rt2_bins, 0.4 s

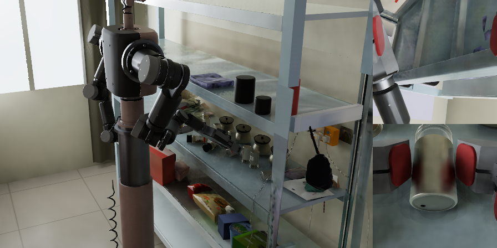R 494 -47 27, 77 22 -60, 26 -96 -2, 38. L 302 79 182, 68 -64 37, 9 57 82, 106. Base. Camera -518 -1726 869, 38 86 -34, 91 -41 0

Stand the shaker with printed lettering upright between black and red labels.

0 116 125 127 129 129 162 166 140 117 122 150 120 137 1 128 128 128
